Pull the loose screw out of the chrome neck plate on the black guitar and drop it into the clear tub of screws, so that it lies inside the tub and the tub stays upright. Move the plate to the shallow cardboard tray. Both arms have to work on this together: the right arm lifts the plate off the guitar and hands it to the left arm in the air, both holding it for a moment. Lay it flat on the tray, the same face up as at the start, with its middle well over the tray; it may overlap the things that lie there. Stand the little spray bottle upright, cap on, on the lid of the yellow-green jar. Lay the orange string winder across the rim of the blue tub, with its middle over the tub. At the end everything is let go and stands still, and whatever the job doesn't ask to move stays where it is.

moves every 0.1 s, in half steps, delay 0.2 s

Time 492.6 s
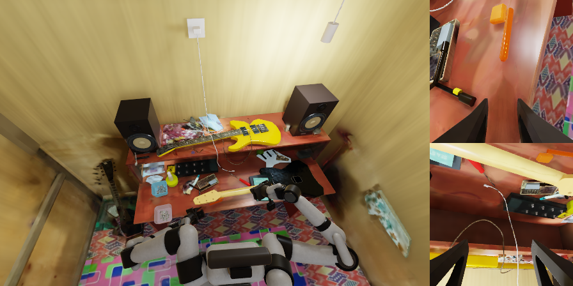C550 R559726364471578555413501451063e627696279 L480794357557553564543547423029e418707279

L514506507
L510504507
L504502506
L498502504
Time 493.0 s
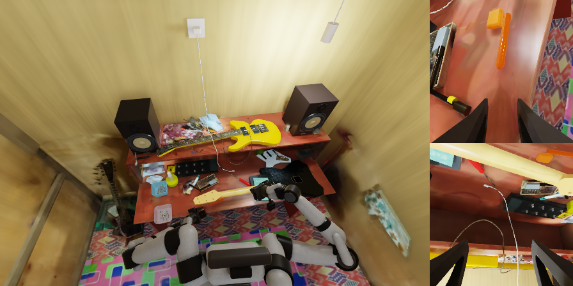C550 R559726364471578555413501451063e627696279 L483795356557553563543546422029e419709279

L498502504e501508492
L498502504
hold
L500504496
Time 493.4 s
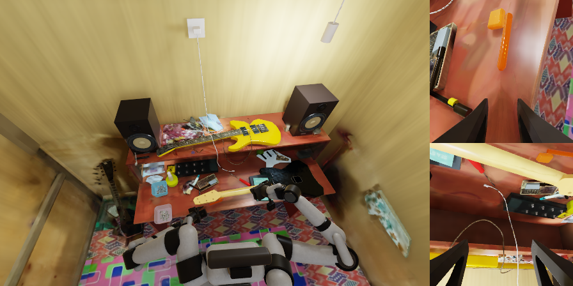C550 R559726364471578555413501451063e627696279 L483795358557553563543546423029e419710278

hold
hold
hold
hold
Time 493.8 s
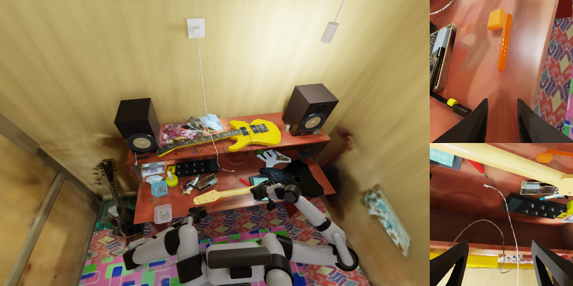C550 R559726364471578555413501451063e627696279 L483796357557553563543546422029e419711278

hold
L498498502
L498498504
hold
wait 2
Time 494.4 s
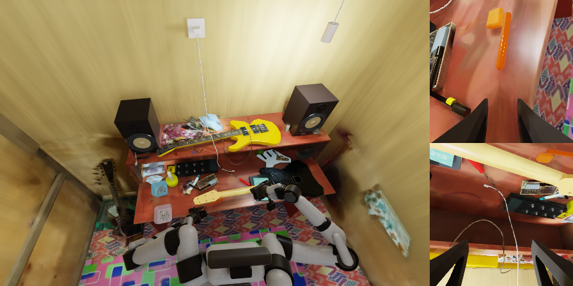C550 R559726364471578555413501451063e627696279 L483796357557553563543546423029e419711278

hold
L506500502500500500494
L510500507502500500494
L510502507
L511502509
L511504511
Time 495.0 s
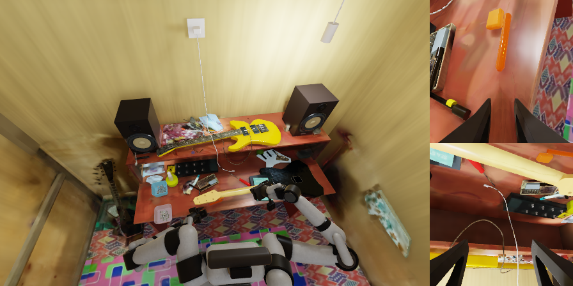C550 R559726364471578555413501451063e627696279 L484795358557552563543547423023e419711278

L509504509
L507504509e505518490
L507504509e505520490
L514504501
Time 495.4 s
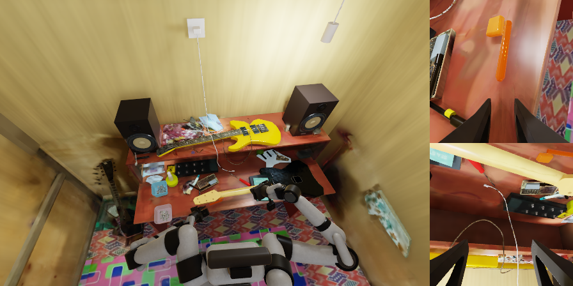C550 R559726364471578555413501451063e627696279 L486796360557553564543547423023e420714278

L516506499
L514504507
L512504507
L512504507
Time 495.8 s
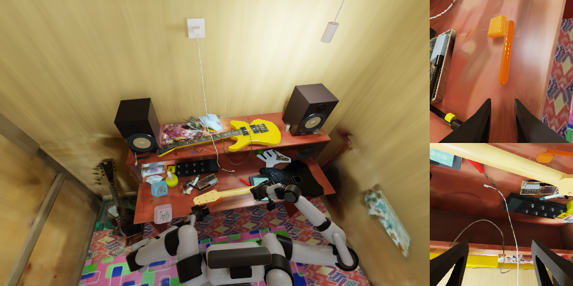C550 R559726364471578555413501451063e627696279 L488796361557552563543547423023e421716278

L510506507
L508506507
L509504509e507518492
L509506509e509520493
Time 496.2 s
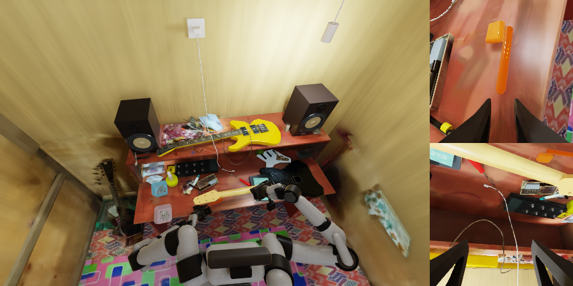C550 R559726364471578555413501451063e627696279 L491796362557552563543547423023e422718278

L514504503
L518504501
L514504505
L514504505
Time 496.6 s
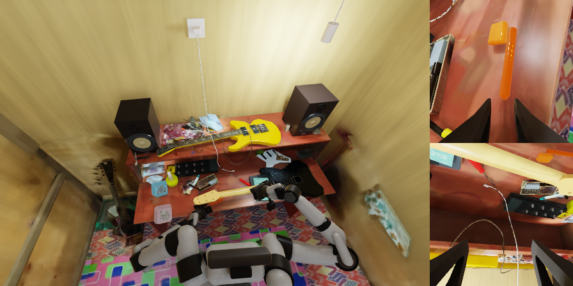C550 R559726364471578555413501451063e627696279 L492797364557552564543547423023e423721277

L512506507
L510508507
L508508505
L506508504
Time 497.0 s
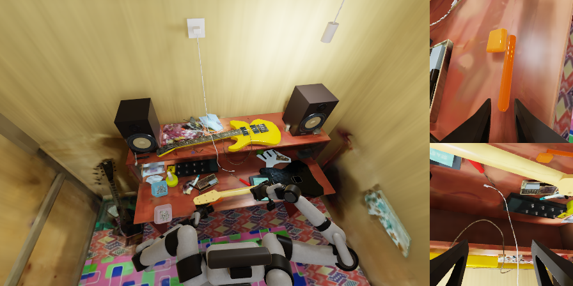C550 R559726364471578555413501451063e627696279 L494797365557552564543547423023e424723278

L506512504
L508514505
L510514505
L504510502
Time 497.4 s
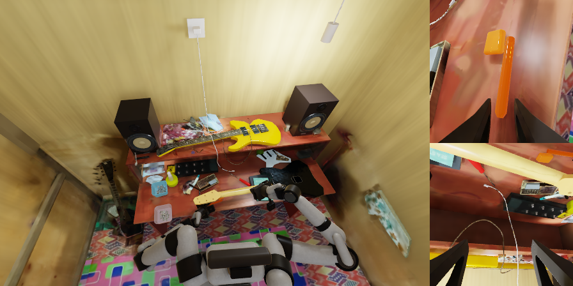C550 R559726364471578555413501451063e627696279 L496798366557552564543547423023e426724279

L500500500500500500500
L500500500
hold
hold
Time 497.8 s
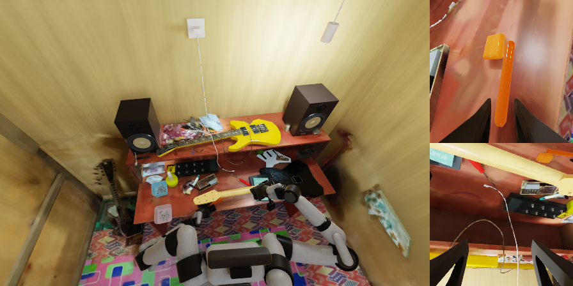C550 R559726364471578555413501451063e627696279 L497798367558551564543547423023e427725279

L500506500500500500484
L500510500500500500484
L500508500500500500494
L498510496
L487502489
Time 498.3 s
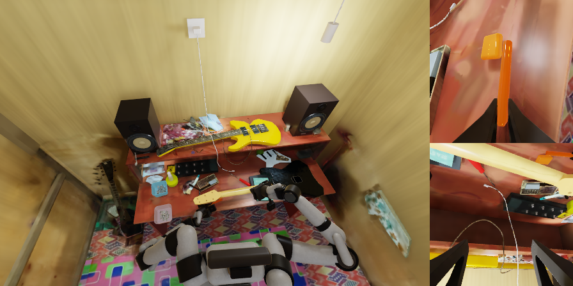C550 R559726364471578555413501451063e627696279 L497798367558550564543548424010e426725279

L477496484
L466492477
L460492475
L462488477
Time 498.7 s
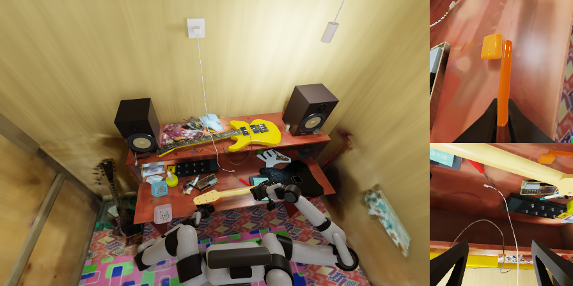C550 R559726364471578555413501451063e627696279 L494798365558552563542548423010e425723278

L467488482
L475488488e487486483
L486490495e493496485
L493494491
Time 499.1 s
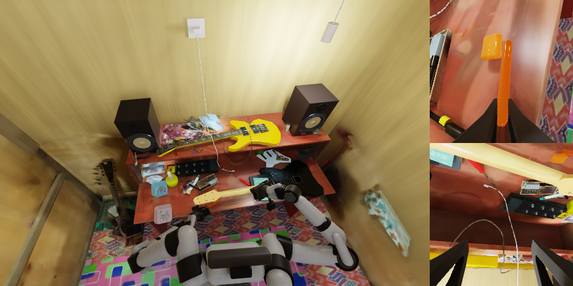C550 R559726364471578555413501451063e627696279 L486797361557552564542548423010e421718276

L495494490
L488492493
L490490495
L490490495
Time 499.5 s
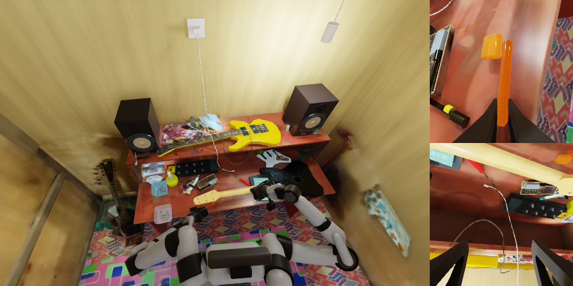C550 R559726364471578555413501451063e627696279 L484797359557552563542547423010e420717274

L490490495
L492490499
L498490502
L502490506e499504492
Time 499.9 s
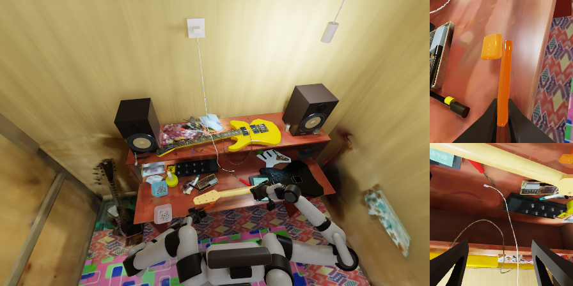C550 R559726364471578555413501451063e627696279 L482797357557553563542547422010e419715273

L502490506e501506492
L504496500
L504498496
hold
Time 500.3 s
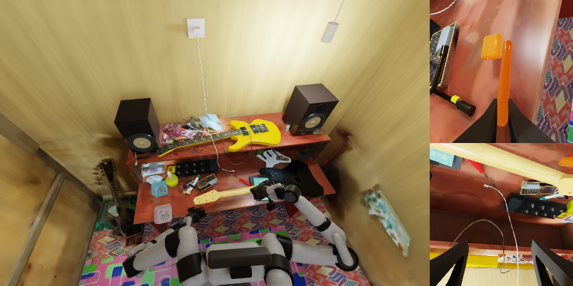C550 R559726364471578555413501451063e627696279 L482796358557551564543548423010e419715273

hold
hold
hold
hold
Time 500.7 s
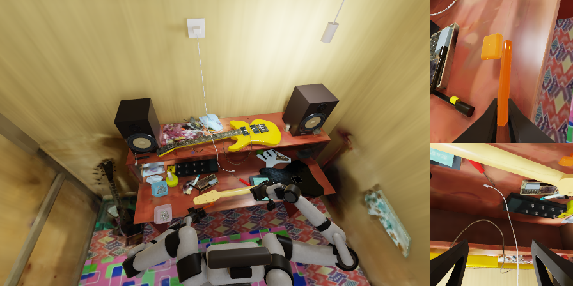C550 R559726364471578555413501451063e627696279 L482796358557551564543548423010e418715272

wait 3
L474490500500486500500
L450480498500472500500
L432474497500464502500
L430476493500464502500
L430478495500466502500
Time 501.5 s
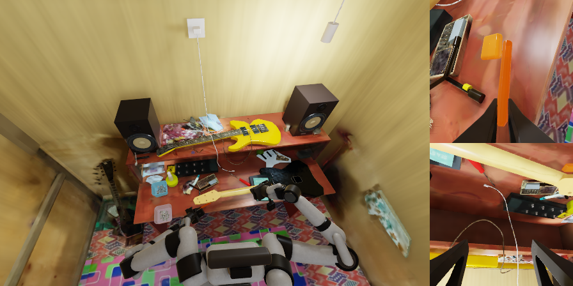C550 R559726364471578555413501451063e627696279 L474792358547551572555547431010e417710271

L430482495498466502500
L432482501500468502500e488486477
L433480507500470502500e487512451
L436496495496474502500
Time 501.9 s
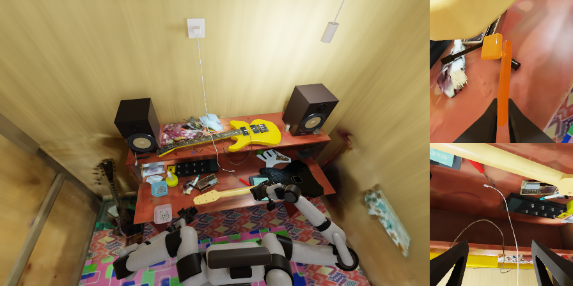C550 R559726364471578555413501451063e627696279 L460786360528550582570548447010e414705269

L439516480490474499500
L437514487492474497500e510534441
L434506497494474498500e516540441
L436512497492476497500
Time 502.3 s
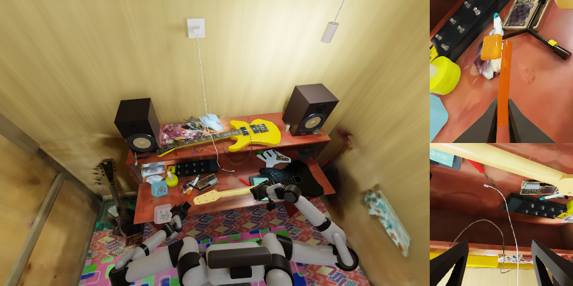C550 R559726364471578555413501451063e627696279 L446781364513549586577550460010e413708261

L433508505494478498500
L428492523498480500500e516532477
L425480533502478502500e520538479
L427482533504476502500
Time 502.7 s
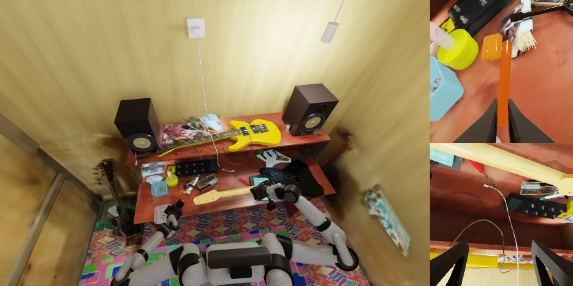C550 R559726364471578555413501451063e627696279 L434782365502553585583546469010e415713255

L430488529502478500500
L425484533502476502500e518536505
L427484535502474502500e526548506
L460492521502486500500
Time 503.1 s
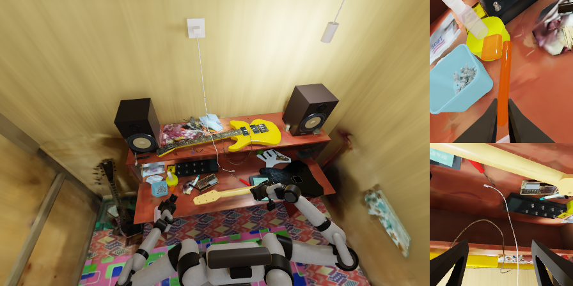C550 R559726364471578555413501451063e627696279 L421780370488552584586547483010e418718254

L464492524502486500500
L460496525500484500500e523540516
L456494527502482502500e531548514
L477494518504488500500
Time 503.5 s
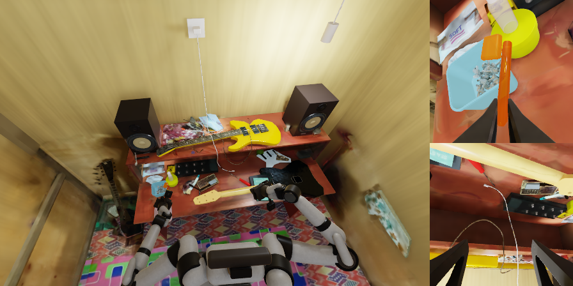C550 R559726364471578555413501451063e627696279 L413780375479553582588547492010e421724256

L481496515502490500500
L479500515500490502500e525532512
L475500514500490502500e531538510
L483502513500492498500
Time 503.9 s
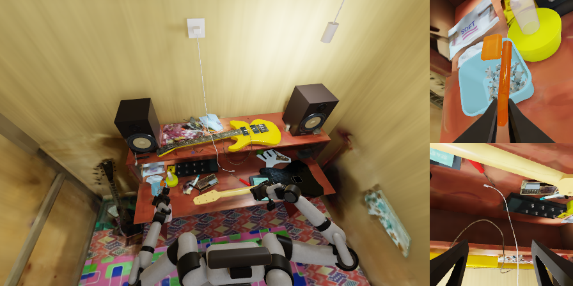C550 R559726364471578555413501451063e627696279 L408779378473552581588548499010e425730258

L479496511500492502500
L481494513502492502500e521524514
L485498511502492502500e527530512
L487506507500492498500
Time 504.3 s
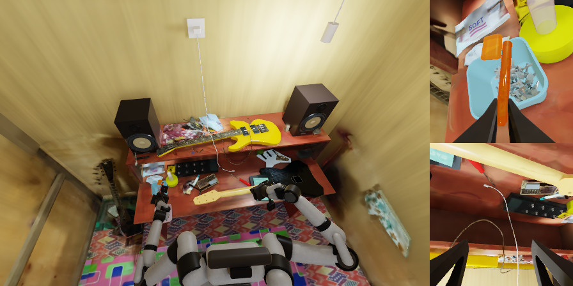C550 R559726364471578555413501451063e627696279 L405778380469551580588548503010e429735260

L487500507
L493496508
hold
hold
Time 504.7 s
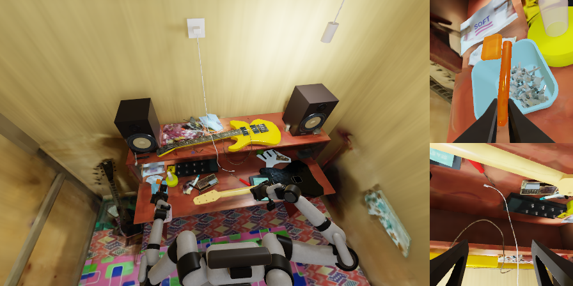C550 R559726364471578555413501451063e627696279 L404778381467551579588547506010e432737261

hold
hold
hold
hold
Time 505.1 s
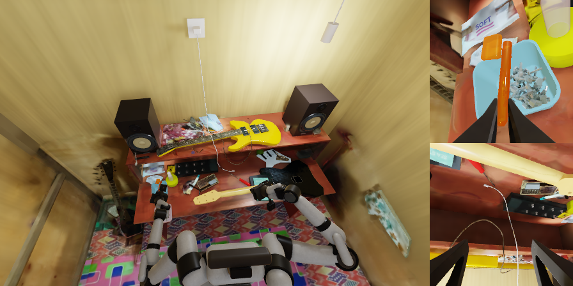C550 R559726364471578555413501451063e627696279 L403779381467551579588547507010e432737262

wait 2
L504506500
L506510498
L506510498
L502510500e524522500
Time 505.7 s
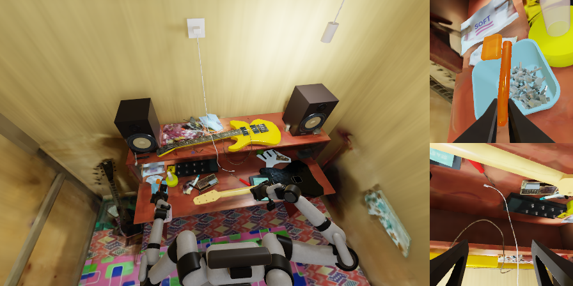C550 R559726364471578555413501451063e627696279 L404780381467552579588547506010e433738262

L502512500e530526500
L504514498
L496510498
L496512498
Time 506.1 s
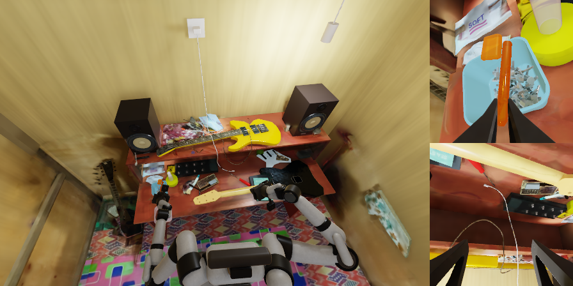C550 R559726364471578555413501451063e627696279 L406782382467552579588547506010e436741262

L496512498e518514501
L500500500
L500500500500500500500
hold
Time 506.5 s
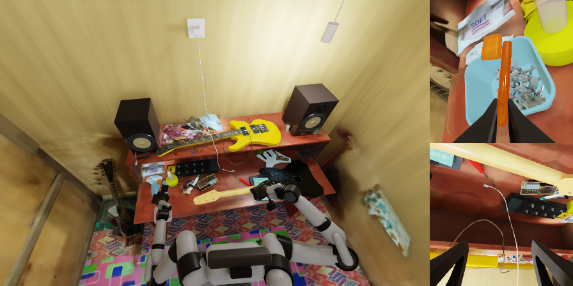C550 R559726364471578555413501451063e627696279 L405782382466551579587548507010e437742262

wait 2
L500502494
L501502488
L503504488
L503504492
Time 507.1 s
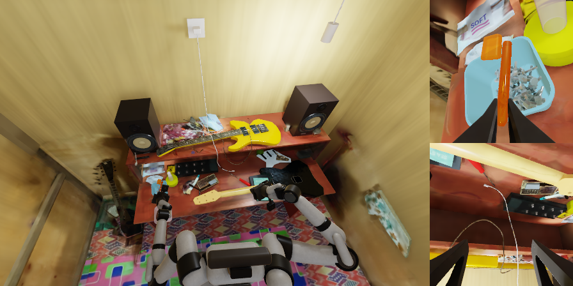C550 R559726364471578555413501451063e627696279 L405782382466551579587548507010e438743262

L502502496
L500504496
L500504494
L500502496
L500504496
hold
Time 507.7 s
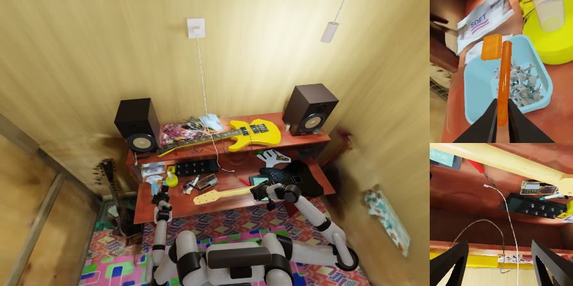C550 R559726364471578555413501451063e627696279 L405782381466550579587548506010e438743261

hold
L500498498500500500518
L500496498500500500518
L505482484500500500512
L516472471
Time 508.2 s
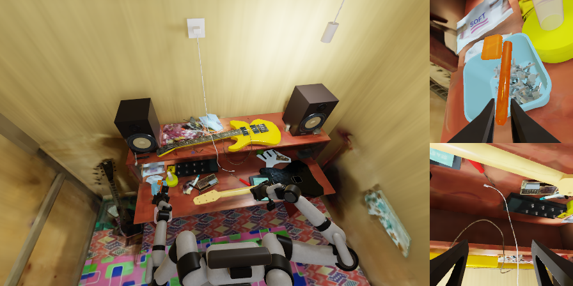C550 R559726364471578555413501451063e627696279 L405782381466550579587549507025e438743260

L517462465e515506461
L514458467e515506463
L508452472
L506448476
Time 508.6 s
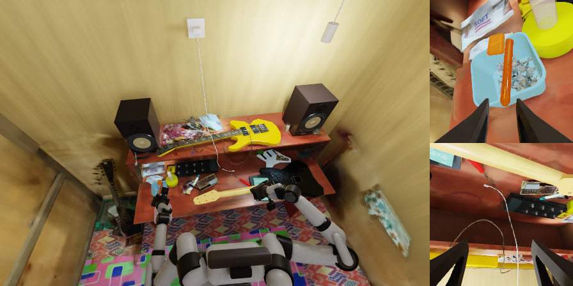C550 R559726364471578555413501451063e627696279 L407775374466551579587549506027e439743254

L505444480
L505446482
L505468490
L504488498
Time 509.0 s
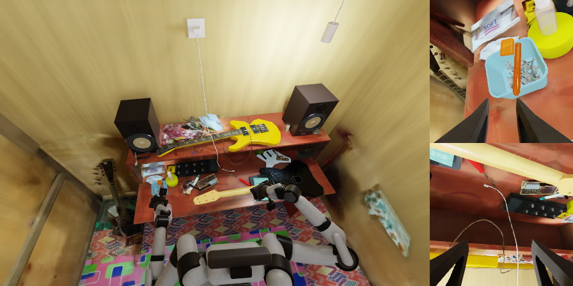C550 R559726364471578555413501451063e627696279 L408765369466551579587549507027e440743249

hold
L504496504
L504496504
L504494504
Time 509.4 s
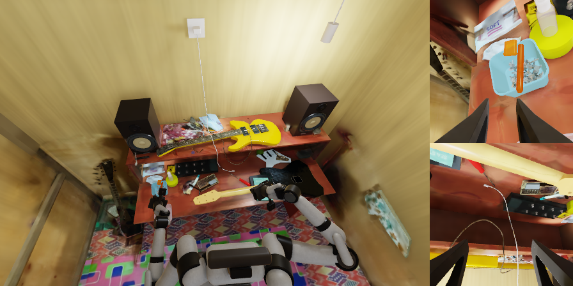C550 R559726364471578555413501451063e627696279 L408764368465551579587549507027e440742248

L502494504
L502496504
hold
hold
hold
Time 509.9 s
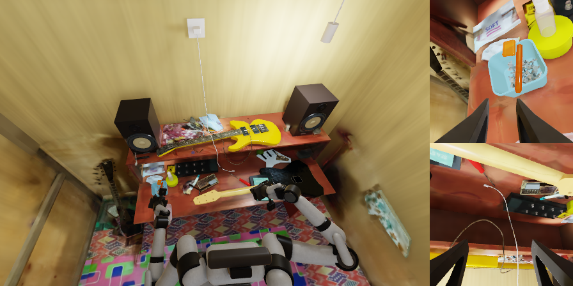C550 R559726364471578555413501451063e627696279 L408764368466551579587548506027e440742248

hold
hold
hold
hold
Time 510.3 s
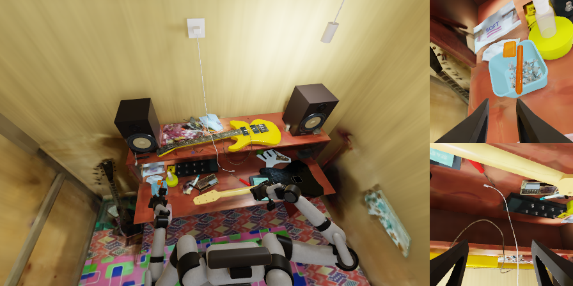C550 R559726364471578555413501451063e627696279 L408764368466551579587549507027e440742248

hold
hold
hold
hold
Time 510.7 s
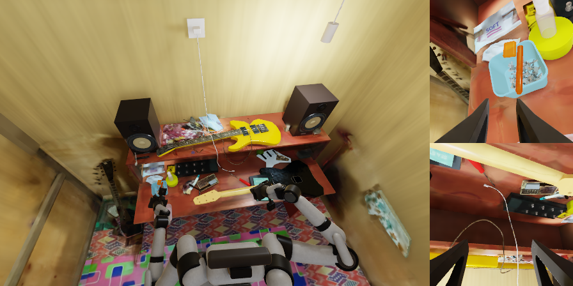C550 R559726364471578555413501451063e627696279 L408764368466551579587549507027e440742248

hold
hold
hold
hold
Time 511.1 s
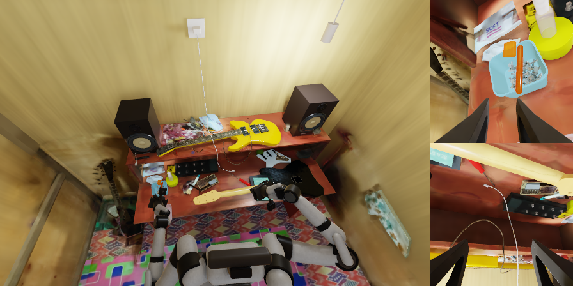C550 R559726364471578555413501451063e627696279 L408764368466551579587549507027e440742248

done
